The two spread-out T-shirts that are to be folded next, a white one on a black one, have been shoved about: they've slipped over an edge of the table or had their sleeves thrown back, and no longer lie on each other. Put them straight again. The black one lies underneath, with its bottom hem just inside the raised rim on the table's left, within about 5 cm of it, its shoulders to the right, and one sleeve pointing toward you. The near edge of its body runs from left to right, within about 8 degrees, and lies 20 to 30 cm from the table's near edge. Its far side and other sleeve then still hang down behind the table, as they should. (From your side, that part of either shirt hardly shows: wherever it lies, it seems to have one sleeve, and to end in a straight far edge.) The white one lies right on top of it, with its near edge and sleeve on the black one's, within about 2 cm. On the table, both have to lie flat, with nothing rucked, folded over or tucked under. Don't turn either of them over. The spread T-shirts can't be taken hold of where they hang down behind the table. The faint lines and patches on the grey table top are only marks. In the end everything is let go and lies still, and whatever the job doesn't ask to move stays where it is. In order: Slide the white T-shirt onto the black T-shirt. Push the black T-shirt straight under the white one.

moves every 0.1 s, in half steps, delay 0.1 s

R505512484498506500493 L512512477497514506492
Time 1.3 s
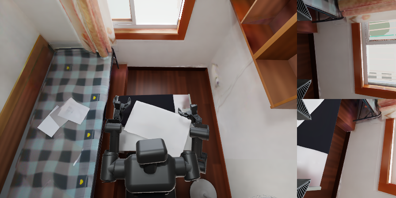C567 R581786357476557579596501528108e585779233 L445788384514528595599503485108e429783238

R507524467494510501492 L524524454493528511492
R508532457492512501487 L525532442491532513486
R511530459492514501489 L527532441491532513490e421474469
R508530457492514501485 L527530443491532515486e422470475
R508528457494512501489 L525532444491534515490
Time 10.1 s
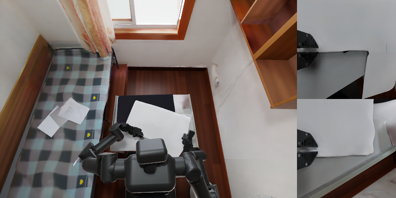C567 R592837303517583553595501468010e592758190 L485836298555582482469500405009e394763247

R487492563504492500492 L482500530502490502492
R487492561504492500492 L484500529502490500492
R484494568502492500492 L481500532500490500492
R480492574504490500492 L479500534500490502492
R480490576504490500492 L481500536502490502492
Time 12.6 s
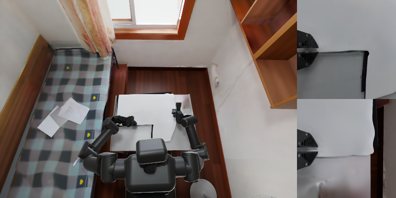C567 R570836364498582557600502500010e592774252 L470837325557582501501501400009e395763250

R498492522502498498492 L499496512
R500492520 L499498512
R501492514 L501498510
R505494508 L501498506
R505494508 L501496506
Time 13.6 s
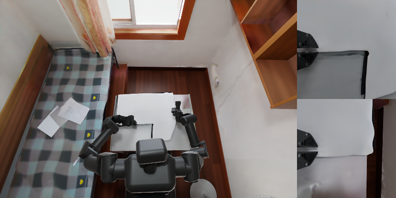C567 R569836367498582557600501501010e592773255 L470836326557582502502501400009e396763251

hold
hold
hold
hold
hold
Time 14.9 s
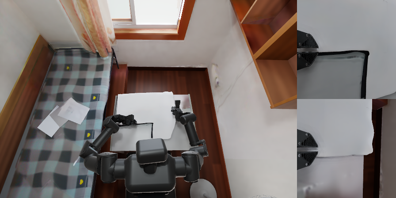C567 R568836371497581558600501503009e591773257 L470837328557582503504501400009e397764252

R499498516500498500492 L501500508500498500492
R497500516 L499500506
R499500510 L498502504
R501498506
hold
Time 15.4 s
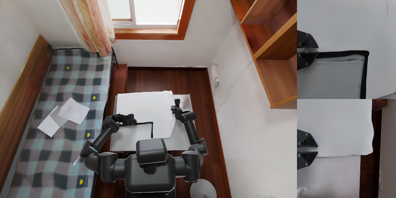C567 R568836373497581558600501504009e591772260 L470837330557582504505501400009e397764253

hold
hold
hold
hold
hold
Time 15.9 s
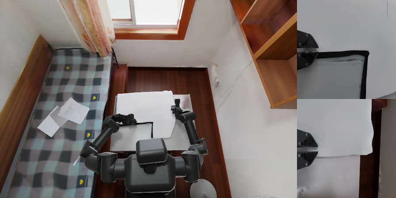C567 R568836373497581558600501504009e591772260 L470837330557582504505501400009e397764252

hold
R502504498 L500504496
R501506494 L499506492
R501508494498498500522 L499508492500498500522
R502506496498498498522 L499506494500498500522
R500504498500500500519 L501502494500500500518
R490504497498498502508 L506498496500502498507
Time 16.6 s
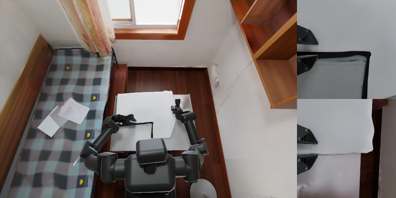C567 R570836373498581558600500503028e592772260 L469838330556583505507501400028e396764252

R492482495 L504474496
R494456497 L499450494
R514420497 L485422491
R525402488 L474408482
R542398480 L460404473
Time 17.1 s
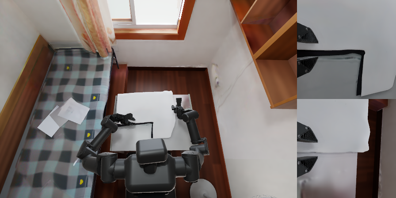C567 R572823371497582557600501504030e593770260 L466824328557582504507501400030e392759250

R548404472 L455406466
R531444483 L472446476
R508480497e514494495 L493482491
R492502497e510496495 L505500492
R496504496 L505500494
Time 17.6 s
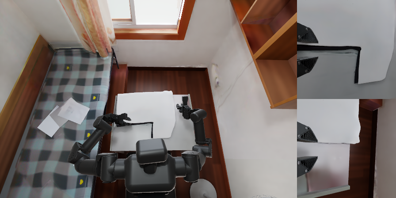C567 R579811368497582558600500504030e597769259 L459812324557582505506501400030e384752246

R494504497 L505500494
R494504497 L506498496
R494504497 L504498498
R494502499 L502500498
R496500500
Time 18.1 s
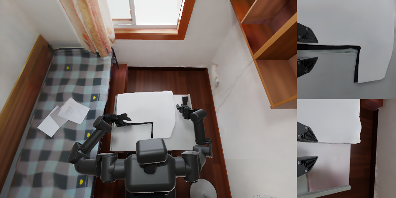C567 R578811367497582557600501504030e598768259 L460812324557582504506501400030e384752246

hold
hold
hold
hold
hold
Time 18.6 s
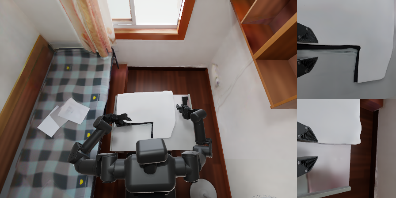C567 R578811367497582557600501504030e598768259 L460812324557582504506501400030e384752246

hold
hold
hold
hold
hold
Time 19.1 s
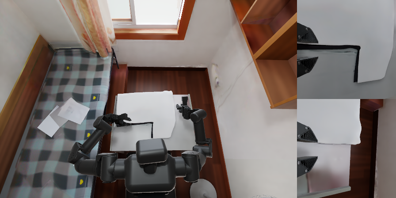C567 R578811367497582557600501504030e598768259 L460812324557582504506501400030e384752246

hold
hold
hold
hold
hold
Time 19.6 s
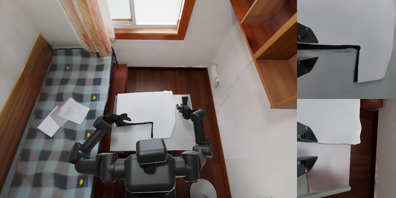C567 R578811367497582557600501504030e598768259 L460812324557582504506501400030e384752246

done
